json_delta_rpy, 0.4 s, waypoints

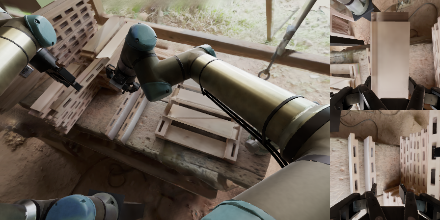R 467 286 254, 11 54 -84, 23 81 55, 50. L 432 463 274, -10 -38 -92, 31 87 -39, 74. Camera 78 -7 763, 50 14 -86, 15 -99 -7

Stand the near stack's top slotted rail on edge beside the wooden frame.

{"right": {"position": {"x": -12.7, "y": 15.8, "z": 71.3}, "rotation": {"roll": 17.5, "pitch": -6.0, "yaw": -0.4}}, "left": {"position": {"x": -9.9, "y": -77.2, "z": -3.7}, "rotation": {"roll": -13.6, "pitch": 6.3, "yaw": 4.0}, "grip": 0.38}}
